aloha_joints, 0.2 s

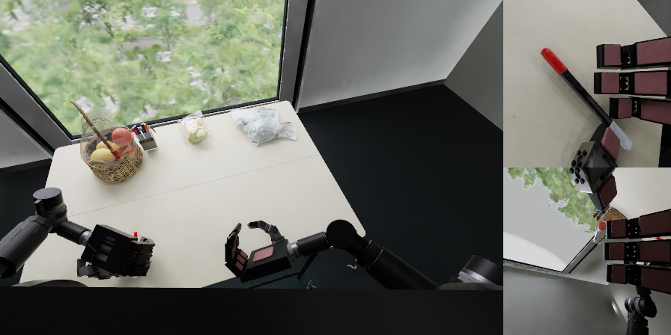R joints 125 -87 -144 -68 -88 -58 -27, 416 48 119, 67 52 -53, -37 85 37, 33, tips -23 93 159, -34 124 153, -39 144 129, -37 165 104. L joints 44 57 142 29 41 117 141, 320 393 15, -73 -28 -63, -39 92 5, 8, tips -17 -101 154, -22 -118 137, -40 -123 102, -39 -141 77. Torso joints 27. Base. Camera 113 3 863, 59 2 -81, 1 -100 -1
[0.773, 1.004, 2.473, 0.505, 0.723, 2.040, 2.468, 0.06, -0.017, -0.101, 0.154, -0.022, -0.118, 0.137, -0.040, -0.123, 0.102, -0.039, -0.141, 0.077, 2.184, -1.513, -2.510, -1.182, -1.531, -1.013, -0.479, 0.28, -0.023, 0.093, 0.159, -0.034, 0.124, 0.153, -0.039, 0.144, 0.129, -0.037, 0.165, 0.104, 0.027, 0.000, 0.000, 0.000]

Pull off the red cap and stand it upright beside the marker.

[0.808, 0.933, 2.411, 0.717, 0.697, 1.964, 2.307, 0.06, -0.017, -0.101, 0.154, -0.021, -0.119, 0.137, -0.040, -0.123, 0.102, -0.039, -0.141, 0.077, 2.182, -1.514, -2.509, -1.181, -1.530, -1.011, -0.478, 0.27, -0.022, 0.093, 0.160, -0.034, 0.124, 0.153, -0.039, 0.144, 0.128, -0.037, 0.164, 0.104, 0.027, 0.000, 0.000, 0.000]
